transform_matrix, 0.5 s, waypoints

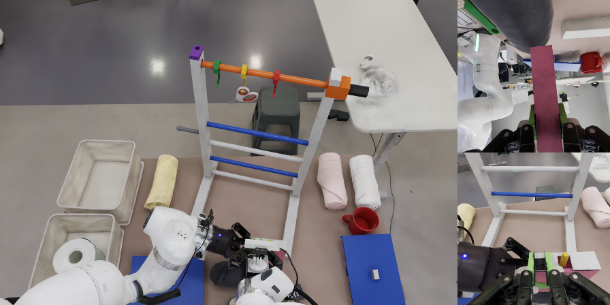R 317 -88 292, 84 -10 -54, -11 -99 1, 16. L 327 -93 188, -13 -86 -50, 99 -15 0, 29. Camera 3 -10 1233, 55 0 -84, -1 -100 0
right matrix: 0.537 -0.115 0.835 0.317 -0.052 -0.993 -0.103 -0.088 0.842 0.012 -0.540 0.292; gripper: 0.016
left matrix: 0.073 0.989 -0.129 0.327 0.491 -0.149 -0.859 -0.093 -0.868 -0.001 -0.496 0.188; gripper: 0.029

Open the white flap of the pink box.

right matrix: 0.697 -0.115 0.707 0.323 -0.076 -0.993 -0.086 -0.088 0.713 0.006 -0.701 0.297; gripper: 0.000
left matrix: 0.072 0.989 -0.129 0.327 0.489 -0.148 -0.860 -0.093 -0.869 -0.001 -0.494 0.188; gripper: 0.000
